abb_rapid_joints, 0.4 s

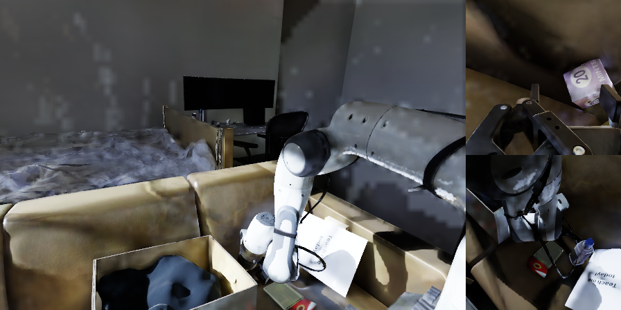R joints -3 81 -3 -93 -42 196 18, 591 40 -276, 30 11 -95, -39 92 -1, 66. Camera -3 459 470, 80 -52 -29, -54 -84 2
MoveAbsJ [-2.6,81.0,-2.7,-92.6,-41.6,195.7,18.0], vmax, fine, tool0;
g_MoveTo 66.4;

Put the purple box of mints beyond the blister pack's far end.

MoveAbsJ [-1.4,78.8,-3.5,-96.0,-41.1,196.1,18.8], vmax, fine, tool0;
g_MoveTo 66.0;
